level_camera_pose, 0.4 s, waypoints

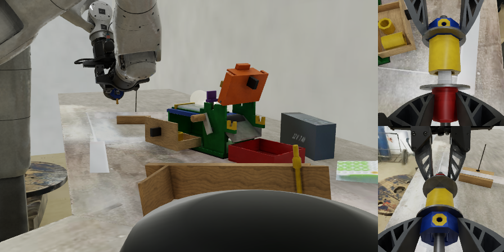R -213 131 1195, -37 42 83, 91 1 40, 36. L -248 132 1273, 21 86 -47, -92 0 -40, 26. Camera 294, 0 19 98, 100 0 0
R447533549463542583591501540036 L438533568521586453408500460026

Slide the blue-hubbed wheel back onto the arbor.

R446533550463542583591501540022 L438533568521586453408500460012
